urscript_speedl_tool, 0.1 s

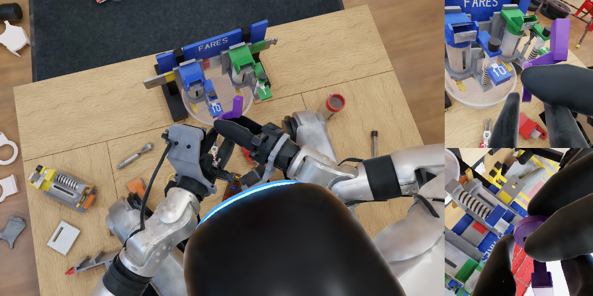R 8 559 176, -83 16 54, -44 -79 -44, 35. L 0 571 154, 41 35 84, 90 -29 -32, 21. Camera 942, 0 97 22, 100 0 0

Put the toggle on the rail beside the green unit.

speedl(in_tool([0.000, 0.000, 0.000, 0.00, 0.00, 0.00]), a=5) # right
rq_move(255) # right
speedl(in_tool([0.000, 0.000, 0.000, 0.00, 0.00, 0.00]), a=5) # left
rq_move(255) # left
